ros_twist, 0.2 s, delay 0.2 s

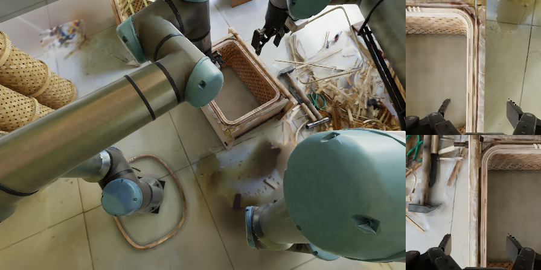R 595 -114 252, 0 0 -100, -62 79 0, 76. L 427 99 252, 0 0 -100, -62 78 0, 76. Camera 85 -1 759, 28 13 -95, 16 -98 -9

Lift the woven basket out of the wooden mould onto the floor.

right_twist: {linear: {x: 0.014, y: 0.015, z: -0.142}, angular: {x: 0.00, y: -0.02, z: 0.00}}
right_gripper: {position: 0.056}
left_twist: {linear: {x: 0.018, y: 0.009, z: -0.139}, angular: {x: -0.01, y: 0.01, z: 0.00}}
left_gripper: {position: 0.056}
